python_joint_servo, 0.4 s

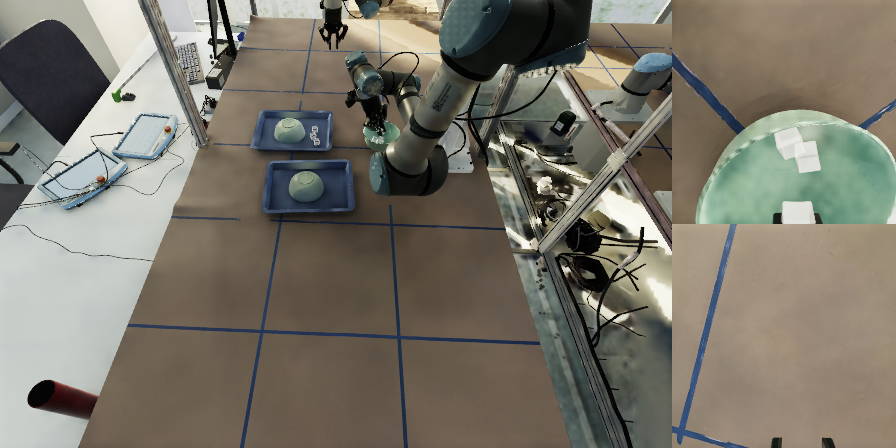R joints 59 -90 116 -89 127 115, 448 -506 177, 0 0 -100, -97 -25 0, 30. L joints -20 -142 -90 -72 -124 -34, 237 -10 88, -38 7 -92, -58 -80 17, 22. Camera 382 1126 999, 2 -59 -81, -100 -3 0
right.servo_j([1.034, -1.563, 2.017, -1.559, 2.210, 2.014])
right.gripper.move(0.030)
left.servo_j([-0.355, -2.475, -1.578, -1.248, -2.164, -0.592])
left.gripper.move(0.022)

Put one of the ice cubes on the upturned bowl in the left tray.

left.servo_j([-0.388, -2.481, -1.645, -1.157, -2.181, -0.556])
left.gripper.move(0.000)
